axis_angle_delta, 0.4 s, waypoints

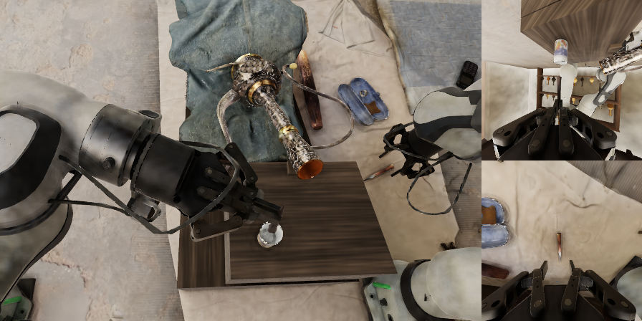R 308 -480 80, -8 19 -98, -91 -41 0, 52. L 95 -81 469, -36 -92 -14, 93 -36 -4, 6. Camera -1 -2 885, 37 -10 -92, -4 -100 9

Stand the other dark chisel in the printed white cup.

right position: -0.1 0.2 -0.6; rotation: 0.38 -0.90 0.20 0.1; gripper: 2.8
left position: -0.1 0.1 -0.1; rotation: 0.46 -0.77 0.45 0.4; gripper: 0.0
